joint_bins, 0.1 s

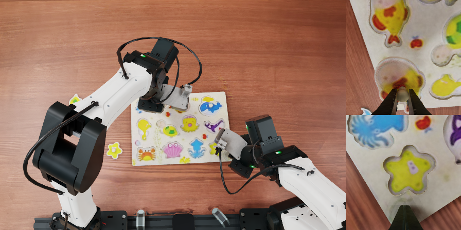R joints 18 68 20 -22 -18 -38, 184 -138 25, 22 39 -89, 86 -52 -1, 0. L joints -29 112 80 -53 0 73, 335 69 73, 9 -4 -100, -97 20 -9, 10. Camera 12 19 880, 33 0 -94, -2 -100 -1

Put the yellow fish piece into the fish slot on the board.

128 128 128 128 128 128 0 124 135 139 123 128 131 0
